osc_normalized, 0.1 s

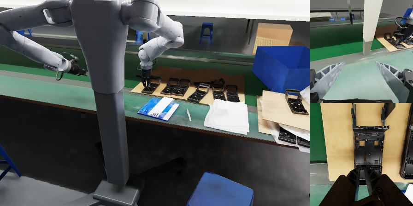R 404 -59 24, 0 0 -100, -4 -100 0, 8. L 248 304 146, 78 -21 -59, -26 -97 0, 83. Camera -923 -519 723, 83 25 -50, 29 -96 0

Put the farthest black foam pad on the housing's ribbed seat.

[-0.001, 0.000, 0.002, 0.000, 0.000, 0.000, 0.45, 0.000, 0.000, 0.000, 0.000, 0.000, 0.000, -1.00]
